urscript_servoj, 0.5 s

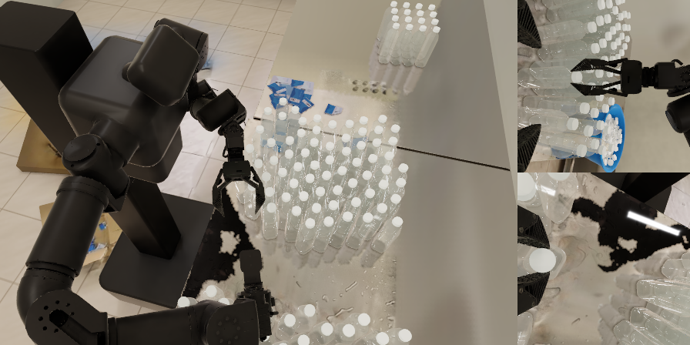R joints 79 -102 -61 -108 -19 0 66, 357 -302 186, -13 35 -93, 94 35 0, 29. L joints 9 18 -39 -150 -8 56 -35, 273 -134 271, 32 -88 -34, -94 -34 0, 86. Camera 431 -526 1148, -14 53 -84, 97 26 0
servoj([1.3728, -1.7738, -1.0707, -1.8840, -0.3274, -0.0078, 1.1473]) # right
rq_move(178) # right
servoj([0.1486, 0.3172, -0.6723, -2.6222, -0.1364, 0.9793, -0.6073]) # left
rq_move(22) # left

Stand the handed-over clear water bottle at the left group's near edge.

servoj([1.3415, -1.7495, -1.0870, -1.9360, -0.3376, 0.0337, 1.1822]) # right
rq_move(255) # right
rq_move(23) # left
